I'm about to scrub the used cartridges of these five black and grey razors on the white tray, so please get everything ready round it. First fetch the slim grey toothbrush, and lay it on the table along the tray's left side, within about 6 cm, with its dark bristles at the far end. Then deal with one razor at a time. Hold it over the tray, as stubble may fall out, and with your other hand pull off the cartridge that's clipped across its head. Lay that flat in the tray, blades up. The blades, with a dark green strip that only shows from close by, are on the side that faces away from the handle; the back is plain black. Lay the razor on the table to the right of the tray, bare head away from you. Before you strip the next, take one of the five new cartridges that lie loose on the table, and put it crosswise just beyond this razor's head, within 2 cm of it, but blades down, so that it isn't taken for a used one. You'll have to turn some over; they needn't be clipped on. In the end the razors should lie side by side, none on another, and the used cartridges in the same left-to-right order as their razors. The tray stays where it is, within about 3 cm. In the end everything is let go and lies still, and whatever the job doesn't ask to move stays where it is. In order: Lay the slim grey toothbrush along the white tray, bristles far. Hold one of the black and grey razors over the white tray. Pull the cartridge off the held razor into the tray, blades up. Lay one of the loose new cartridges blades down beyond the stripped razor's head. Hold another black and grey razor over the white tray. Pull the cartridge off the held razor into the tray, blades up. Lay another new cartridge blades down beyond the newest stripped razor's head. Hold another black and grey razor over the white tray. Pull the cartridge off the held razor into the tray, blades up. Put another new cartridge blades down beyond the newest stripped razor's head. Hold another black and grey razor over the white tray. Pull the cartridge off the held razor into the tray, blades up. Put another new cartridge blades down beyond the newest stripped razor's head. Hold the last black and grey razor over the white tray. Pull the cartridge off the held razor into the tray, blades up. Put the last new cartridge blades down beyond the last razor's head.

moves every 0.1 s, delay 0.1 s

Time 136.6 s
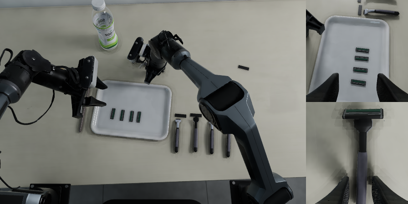C569 R500715365489597520543487589022 L463677321562579500498502400052

R500501499500500500486 L500500500500500500509
R500501499500500500489
R500500499500500500489
R500501499500500500489
R500497498
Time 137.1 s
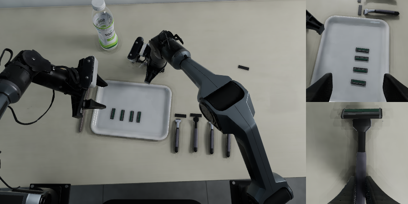C569 R500715365489597520543486589012 L463677321562579500498502400063

R500493497
R499484493499499500490
R498475490498498502490 L501500500
R497468476497491507490 L509505506
R496465465495485512490 L518509511499499499500
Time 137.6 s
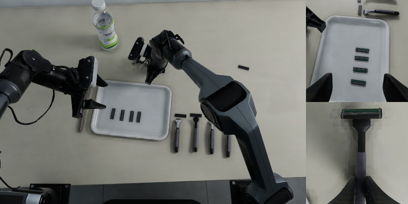C569 R500712363488598518541489590012 L463677321562579500498502400063

R496470450493478519490 L530518520499499498500
R495476441492473524490 L539525528499498497500
R494482440492472526490 L538528527499498498500
R493486443493472525490 L535528523
R493488458495479520490 L527524515
